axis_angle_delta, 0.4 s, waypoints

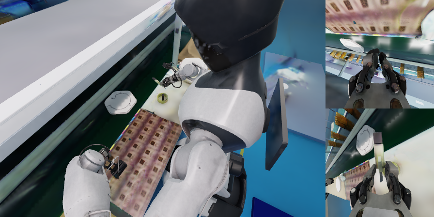R 383 -293 145, 77 19 -61, -24 -79 -56, 25. L 409 318 152, 34 -30 -89, 17 95 -26, 0. Camera 48 363 845, 26 -52 -81, -89 -45 0

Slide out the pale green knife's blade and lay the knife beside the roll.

right position: -2.7 -6.1 -6.7; rotation: -0.88 0.47 0.11 20.6; gripper: 0.0
left position: 0.0 0.0 0.0; rotation: 0.36 -0.88 0.32 0.1
